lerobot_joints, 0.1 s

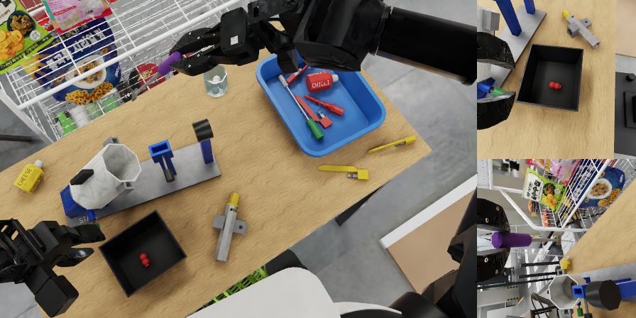R joints -90 -65 89 -97 102 -20 -26, 589 -165 331, 48 74 -47, -84 55 0, 22. L joints -80 55 -88 -89 -14 -46 -58, 424 155 159, -3 -39 -92, -12 92 -38, 32. Camera 137 6 1077, 28 -19 -94, -57 -82 0
{"right_j1.pos": -90.2, "right_j2.pos": -65.5, "right_j3.pos": 89.3, "right_j4.pos": -97.3, "right_j5.pos": 102.3, "right_j6.pos": -19.8, "right_j7.pos": -25.6, "right_grip.pos": 24, "left_j1.pos": -80.1, "left_j2.pos": 55.1, "left_j3.pos": -87.8, "left_j4.pos": -89.5, "left_j5.pos": -13.9, "left_j6.pos": -45.9, "left_j7.pos": -58.5, "left_grip.pos": 35}

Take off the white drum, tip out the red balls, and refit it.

{"right_j1.pos": -90.1, "right_j2.pos": -65.1, "right_j3.pos": 89.3, "right_j4.pos": -95.9, "right_j5.pos": 102.2, "right_j6.pos": -19.6, "right_j7.pos": -25.6, "right_grip.pos": 0, "left_j1.pos": -80.5, "left_j2.pos": 51.2, "left_j3.pos": -88.2, "left_j4.pos": -78.4, "left_j5.pos": 1.1, "left_j6.pos": -38.4, "left_j7.pos": -64.3, "left_grip.pos": 35}
